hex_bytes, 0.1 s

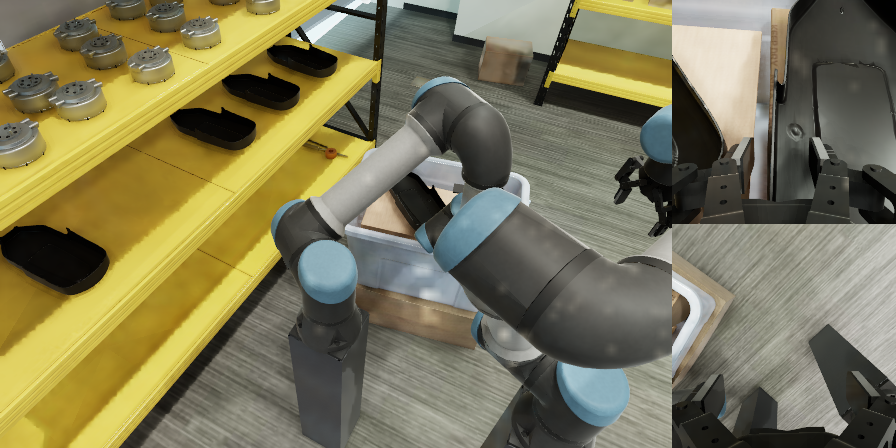R 581 649 631, -1 100 0, 32 0 -95, 85. L 415 1087 1054, 26 76 60, 95 -8 -31, 38. Camera 952, 0 73 69, 100 0 0

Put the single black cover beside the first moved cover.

80080080080080080000080080080080080080098A
